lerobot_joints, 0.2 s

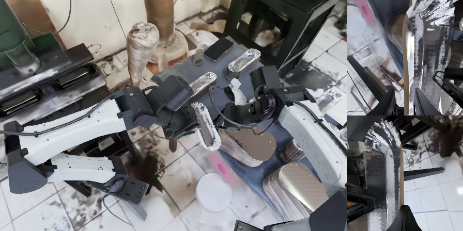R joints 31 89 78 -59 -40 7, 235 5 208, -11 69 -72, 46 -60 -65, 0. L joints -41 59 56 -49 7 -82, 198 59 209, 39 -50 -77, 48 -61 63, 19. Camera -120 1 790, 49 19 -85, 36 -93 0
{"right_j1.pos": 30.8, "right_j2.pos": 89.3, "right_j3.pos": 78.5, "right_j4.pos": -59.5, "right_j5.pos": -40.3, "right_j6.pos": 7.4, "right_grip.pos": 0, "left_j1.pos": -41.5, "left_j2.pos": 58.6, "left_j3.pos": 56.1, "left_j4.pos": -48.6, "left_j5.pos": 6.8, "left_j6.pos": -81.8, "left_grip.pos": 20}

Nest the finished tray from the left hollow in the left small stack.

{"right_j1.pos": 30.6, "right_j2.pos": 89.4, "right_j3.pos": 78.6, "right_j4.pos": -59.4, "right_j5.pos": -40.1, "right_j6.pos": 7.2, "right_grip.pos": 0, "left_j1.pos": -40.9, "left_j2.pos": 57.4, "left_j3.pos": 57.9, "left_j4.pos": -51.6, "left_j5.pos": 7.1, "left_j6.pos": -81.4, "left_grip.pos": 20}
